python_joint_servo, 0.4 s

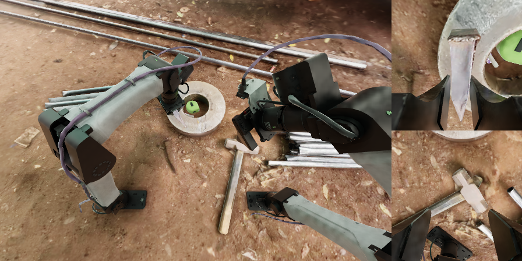R joints 29 76 80 -67 -9 -10, 232 -162 224, 33 35 -87, 67 -74 -5, 81. L joints -32 121 108 -71 -17 -66, 364 101 104, 25 19 -95, 57 -82 -2, 26. Camera 93 1 612, 33 1 -94, 1 -100 0
right.servo_j([0.498, 1.320, 1.401, -1.171, -0.149, -0.181])
right.gripper.move(0.081)
left.servo_j([-0.566, 2.105, 1.883, -1.237, -0.293, -1.150])
left.gripper.move(0.026)

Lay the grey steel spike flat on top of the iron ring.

right.servo_j([0.485, 1.268, 1.389, -1.215, -0.093, -0.163])
right.gripper.move(0.086)
left.servo_j([-0.594, 2.099, 1.863, -1.216, -0.323, -1.205])
left.gripper.move(0.005)
